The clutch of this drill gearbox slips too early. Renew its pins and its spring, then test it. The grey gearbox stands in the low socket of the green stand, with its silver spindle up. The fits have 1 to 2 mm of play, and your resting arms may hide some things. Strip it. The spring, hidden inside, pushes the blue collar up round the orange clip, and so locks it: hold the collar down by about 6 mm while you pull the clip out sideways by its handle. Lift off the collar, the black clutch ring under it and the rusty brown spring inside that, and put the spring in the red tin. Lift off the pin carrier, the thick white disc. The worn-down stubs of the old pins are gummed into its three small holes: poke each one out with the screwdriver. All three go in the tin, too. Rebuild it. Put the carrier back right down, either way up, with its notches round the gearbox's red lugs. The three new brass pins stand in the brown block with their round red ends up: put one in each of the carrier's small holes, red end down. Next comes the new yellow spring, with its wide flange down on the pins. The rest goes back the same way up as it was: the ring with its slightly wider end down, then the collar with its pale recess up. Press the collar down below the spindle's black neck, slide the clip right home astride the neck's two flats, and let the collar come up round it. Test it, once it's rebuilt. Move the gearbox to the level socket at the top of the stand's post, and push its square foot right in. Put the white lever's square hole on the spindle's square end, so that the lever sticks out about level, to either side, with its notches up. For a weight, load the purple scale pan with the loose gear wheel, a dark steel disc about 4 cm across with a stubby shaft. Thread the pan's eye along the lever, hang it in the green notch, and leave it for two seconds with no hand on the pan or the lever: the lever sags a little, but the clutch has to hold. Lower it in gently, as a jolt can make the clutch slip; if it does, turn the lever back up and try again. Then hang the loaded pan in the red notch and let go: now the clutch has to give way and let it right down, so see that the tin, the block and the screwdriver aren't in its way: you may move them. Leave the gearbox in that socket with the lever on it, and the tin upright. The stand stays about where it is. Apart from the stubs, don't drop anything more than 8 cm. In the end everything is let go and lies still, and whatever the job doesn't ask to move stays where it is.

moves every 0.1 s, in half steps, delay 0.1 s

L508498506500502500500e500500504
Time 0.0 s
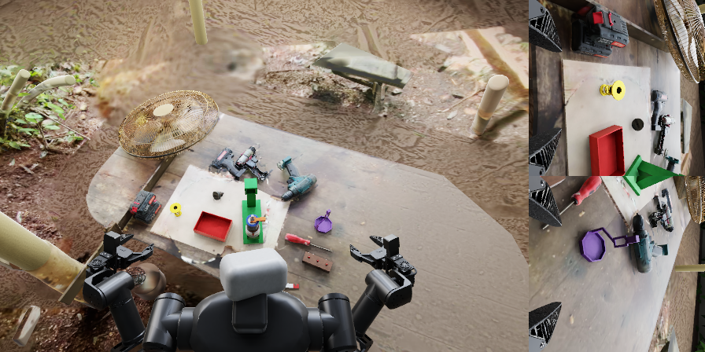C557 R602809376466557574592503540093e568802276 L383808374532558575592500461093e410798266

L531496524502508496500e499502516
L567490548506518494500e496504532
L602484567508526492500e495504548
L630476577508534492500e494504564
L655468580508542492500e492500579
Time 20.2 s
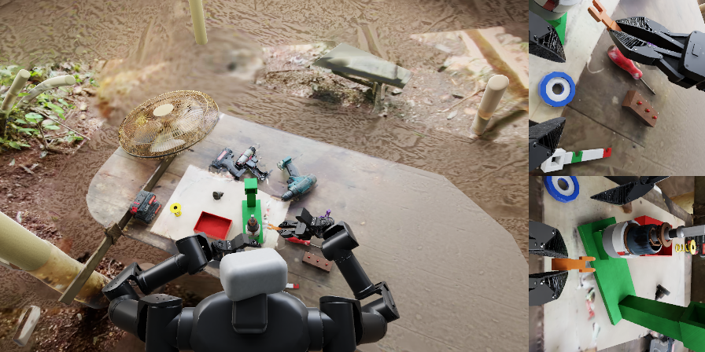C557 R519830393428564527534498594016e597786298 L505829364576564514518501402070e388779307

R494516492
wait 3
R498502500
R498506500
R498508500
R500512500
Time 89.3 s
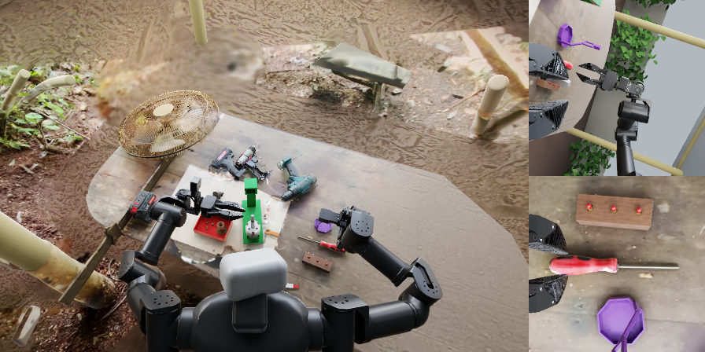C557 R585825377496600501529500596026e620750304 L484787393598494479478464409025e400776324

L511478489473492473500
L511476489473492473500
L514476491473492475500
L513478489473492475500
L511476489475490473500
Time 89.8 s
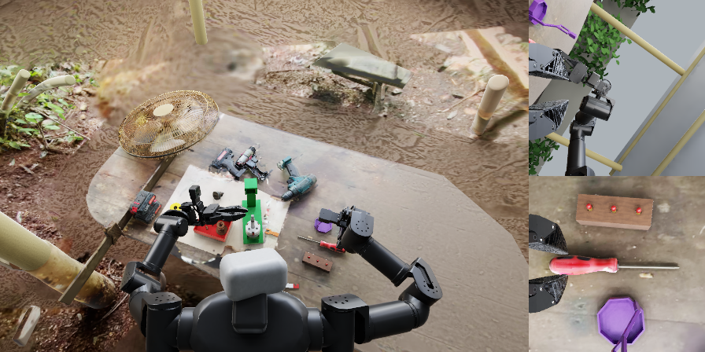C557 R585825377496600501529500596026e620750304 L487781391594468492475447419025e401783317

L511478489473490473500
L511478487473492473500
L511476487473492473500
L508486492485496483500
L502496494496500494500
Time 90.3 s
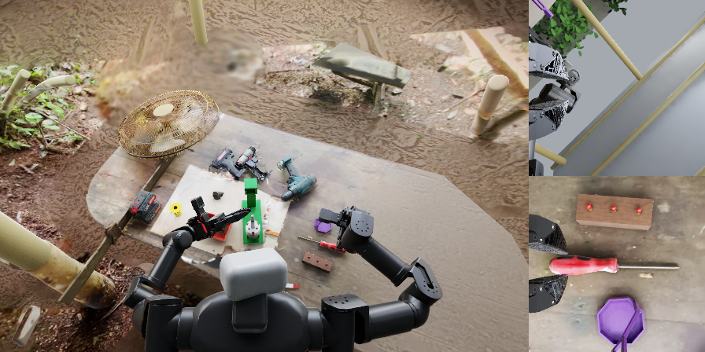C557 R585825377496600501529500596026e620750304 L490775389585448510468436430025e404790307

L498496500
hold
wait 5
R500502500500498500500e502500498
R498502498500492500500e502498496
R496504496500484500500e504496492
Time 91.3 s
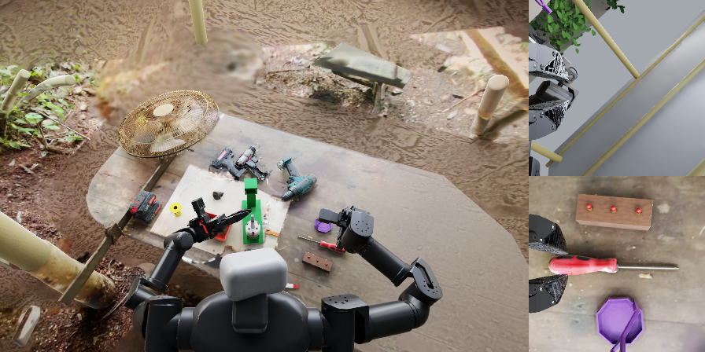C557 R584825377496600501527500596026e620750304 L490775389584447510468436431025e404791306

R494506494500478500500e505494488
R492506492500472502500e507492486
R489508489500466502500e509490483
R489508483500462502500e509490481
R485508477498460504500e509490481
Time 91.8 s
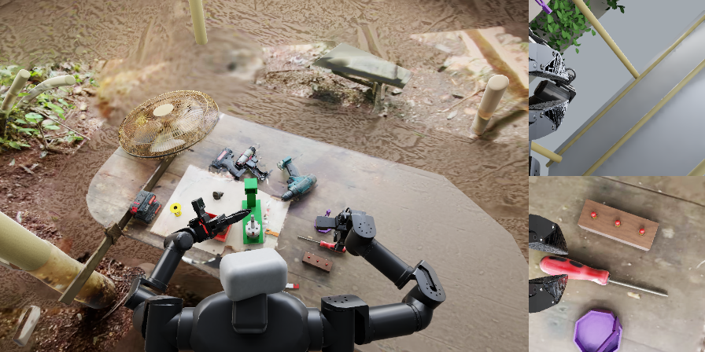C557 R581826375494600500501500600026e622749301 L490775389584447510467436431025e404791306

R484508473498458504500e509488481
R484508469498458504500e509486483
R484506463496458506500e507486484
R486504461496460506500e507486484
R488504461498462506500e507486486
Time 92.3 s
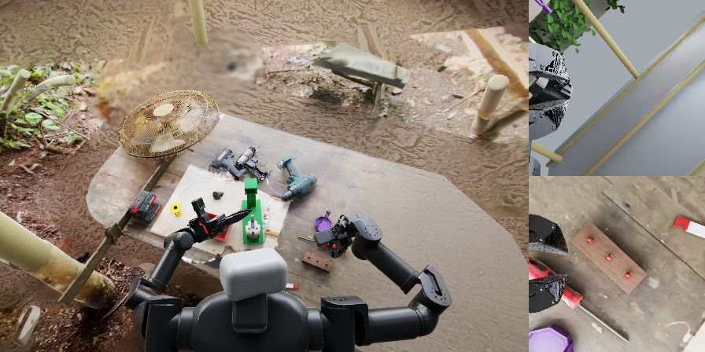C557 R575828367490599495462501593026e624746297 L490775389584447510467436431025e404791306

R488502461498464506500e505486488
R492500462496470504500e505488490
R494500468496476504500e504490494
R497500476498482502500e504492494
R499500486498490502500e502494496
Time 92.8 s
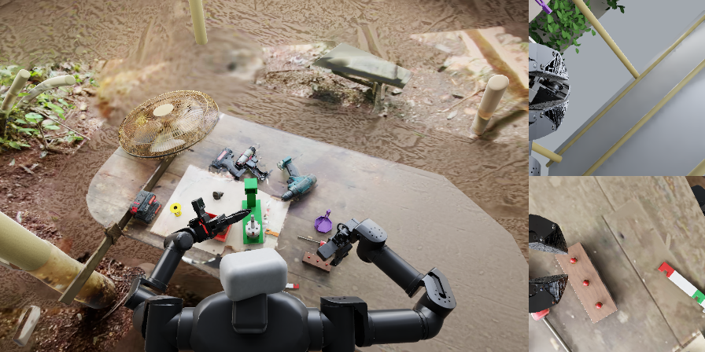C557 R572828358487599490437500578026e625743294 L490775389584447510467436431025e404791306

R500500494e502496498
hold
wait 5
R500504500
R500508500
R500512500
